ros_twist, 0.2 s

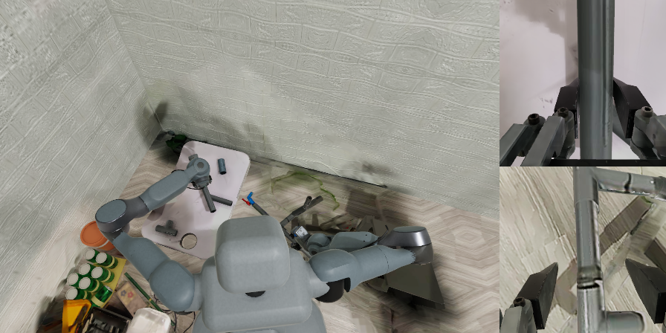R 272 -239 -110, 36 14 -92, 61 -78 12, 61. L 541 199 69, 25 8 -97, 30 -96 0, 27. Camera -124 7 1359, 50 -3 -86, -10 -99 -2

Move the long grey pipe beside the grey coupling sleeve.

right_twist: {linear: {x: 0.000, y: 0.000, z: 0.000}, angular: {x: 0.00, y: 0.00, z: 0.00}}
right_gripper: {position: 0.062}
left_twist: {linear: {x: 0.142, y: -0.005, z: -0.006}, angular: {x: 0.00, y: 0.00, z: 0.00}}
left_gripper: {position: 0.000}
